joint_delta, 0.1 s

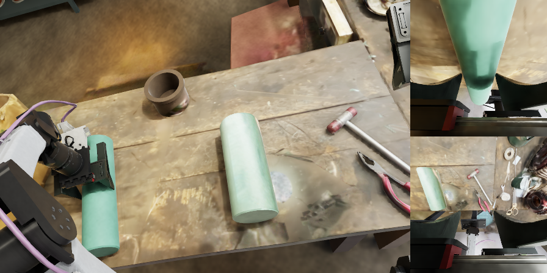R joints -11 85 111 -88 -5 -9, 272 -277 316, 47 -1 -88, -2 -100 0, 87. L joints 28 112 84 -57 2 20, 305 401 62, 9 1 -100, 13 -99 1, 87. Camera 2 -5 701, 52 14 -84, -9 -97 -22

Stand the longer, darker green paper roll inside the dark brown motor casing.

L498507485518500502500
